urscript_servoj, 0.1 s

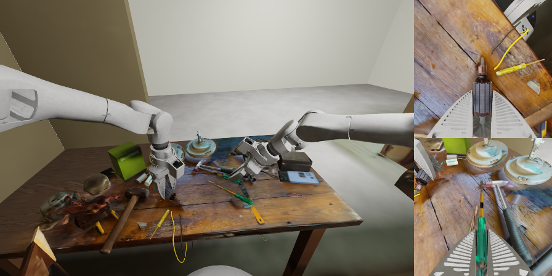R joints 10 -58 -97 -99 65 -36 21, 452 -85 63, 30 53 -79, 87 -50 0, 21. L joints -36 40 127 -98 -11 13 -63, 386 198 58, 5 7 -100, -77 63 0, 40. Base. Camera -120 24 595, 87 0 -49, -3 -100 -4
servoj([0.1681, -1.0039, -1.6886, -1.7316, 1.1308, -0.6234, 0.3602]) # right
rq_move(210) # right
servoj([-0.6288, 0.7056, 2.2244, -1.7049, -0.1859, 0.2195, -1.0974]) # left
rq_move(171) # left
set_base([0.000, 0.000, 0.0000])

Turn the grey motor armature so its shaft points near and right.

servoj([0.1698, -1.0049, -1.6886, -1.7343, 1.1330, -0.6257, 0.3605]) # right
rq_move(255) # right
servoj([-0.6314, 0.7049, 2.2241, -1.7049, -0.1868, 0.2195, -1.0970]) # left
rq_move(255) # left
set_base([0.000, 0.000, 0.0002])
